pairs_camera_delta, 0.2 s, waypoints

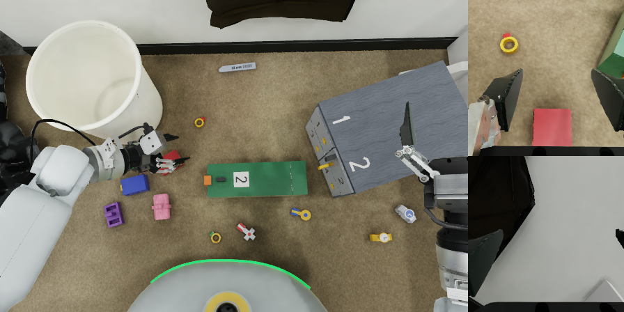R 277 -77 388, -11 -99 2, 75 -9 -66, 100. L -138 -20 805, 62 -17 76, 48 85 -20, 65. Camera 860, -7 -19 -98

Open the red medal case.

L: position x=-13 y=+5 z=-3 rotation rx=-0.1 ry=-0.4 rz=+0.1 grip=+1
